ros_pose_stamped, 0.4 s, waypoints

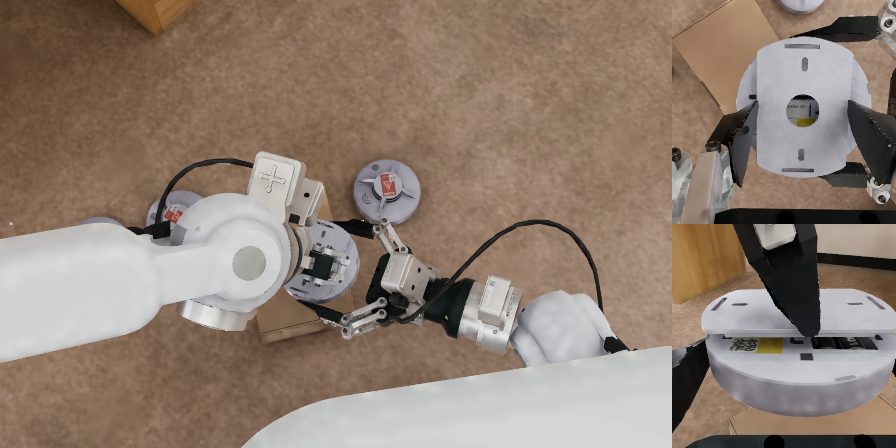R 364 24 216, 49 85 -17, 87 -50 0, 97. L 361 22 247, 18 -24 -95, -49 -86 13, 60. Camera 102 37 1192, 30 -5 -95, -16 -99 0
right_pose: {position: {x: 0.3636, y: 0.0243, z: 0.2156}, orientation: {x: -0.663, y: -0.384, z: -0.556, w: 0.322}}
right_gripper: {position: 0.0968}
left_pose: {position: {x: 0.3607, y: 0.0218, z: 0.2473}, orientation: {x: 0.958, y: -0.244, z: 0.119, w: 0.096}}
left_gripper: {position: 0.0603}

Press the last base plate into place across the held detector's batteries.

right_pose: {position: {x: 0.3636, y: 0.0244, z: 0.2157}, orientation: {x: -0.663, y: -0.384, z: -0.556, w: 0.322}}
right_gripper: {position: 0.0563}
left_pose: {position: {x: 0.3616, y: 0.0192, z: 0.2484}, orientation: {x: 0.957, y: -0.245, z: 0.121, w: 0.097}}
left_gripper: {position: 0.0193}
